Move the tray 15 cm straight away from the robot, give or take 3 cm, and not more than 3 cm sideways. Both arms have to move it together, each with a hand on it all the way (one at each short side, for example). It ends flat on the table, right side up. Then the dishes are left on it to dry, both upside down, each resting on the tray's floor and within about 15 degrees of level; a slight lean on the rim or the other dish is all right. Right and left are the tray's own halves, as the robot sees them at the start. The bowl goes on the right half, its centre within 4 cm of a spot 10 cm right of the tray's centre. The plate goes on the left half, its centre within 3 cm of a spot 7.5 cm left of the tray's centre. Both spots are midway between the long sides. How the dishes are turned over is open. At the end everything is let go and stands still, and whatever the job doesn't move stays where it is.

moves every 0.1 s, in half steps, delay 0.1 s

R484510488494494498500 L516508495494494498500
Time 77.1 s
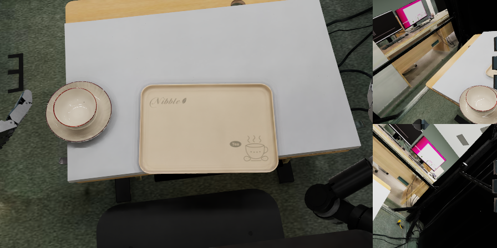C569 R612709351486536592401501484114e621706263 L389708342491536593599499510114e363693272

R466518475489488495500 L530516490491488496500
R435534453477478491500 L560532479483478490500e525526462
R411548435468472487500 L583546471473470486500e539534449
R396556422463466486500 L597554464469466485500
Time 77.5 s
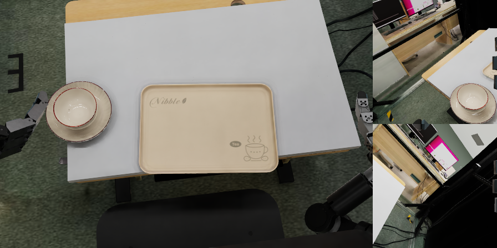C569 R601716342478552583404504472114e623705255 L400715337479551584596495527114e371698267

R391560419461464486500 L603556464467464484500
R389560417461464486500 L605556465467464484500
R389560417461464486500 L605556465467462484500
R391560416461464486500 L603558464466462485500
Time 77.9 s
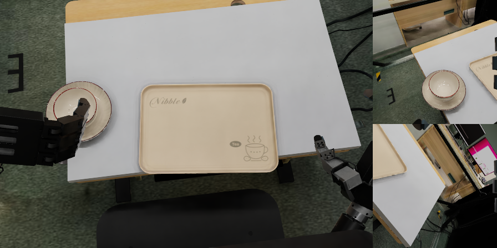C569 R579729326467576556415502448114e625702243 L422727329466573560584495553114e389705255

R391560416461464486500 L601558462466462485500
R389560417461464486500 L602558465466462485500
R389560417461464486500 L603558464466462485500
R394556421462466487500 L597556464469464485500
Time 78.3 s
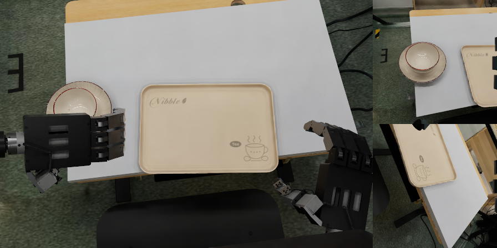C569 R556742309467592523430492429114e625699236 L444740321463588528566504575114e410706243

R399552424464468489500 L592554465469466485500
R427538444474476491500 L566540474475474490500
R448524462484484495500 L545526483485482494500
R476510482492492497500 L519512494494492498500
